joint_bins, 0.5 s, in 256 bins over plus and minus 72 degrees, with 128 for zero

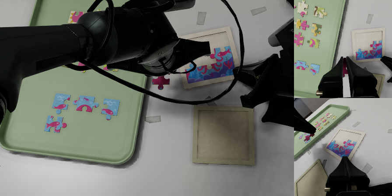R joints 19 127 -39 -48 -49 32, 321 -55 14, 35 75 -56, 70 -61 -37, 0. L joints -42 113 -65 22 38 -68, 318 84 63, 27 4 -96, 15 -99 0, 7. Camera 1 0 709, 36 15 -92, 6 -99 -14

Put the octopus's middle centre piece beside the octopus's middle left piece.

128 128 128 128 128 128 0 153 103 183 157 93 123 6
